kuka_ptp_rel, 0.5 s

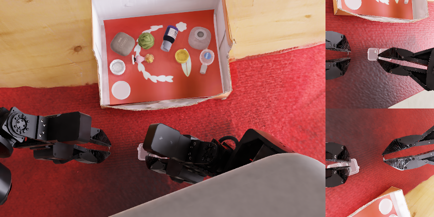R joints -2 -26 49 -126 6 66 26, 276 34 35, 23 52 -82, 91 -41 0, 6. L joints -2 47 -31 -112 -12 21 -66, 297 126 50, -8 -57 -82, -99 14 0, 11. Camera 152 21 907, 25 -3 -97, -11 -99 0

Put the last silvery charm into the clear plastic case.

R: PTP_REL {A1 0.44, A2 0.64, A3 -0.08, A4 0.90, A5 1.45, A6 -0.73, A7 0.90}
R: GRIP(0.0)
L: PTP_REL {A1 0.00, A2 0.00, A3 0.00, A4 0.00, A5 0.00, A6 0.08, A7 0.00}
L: GRIP(0.0)
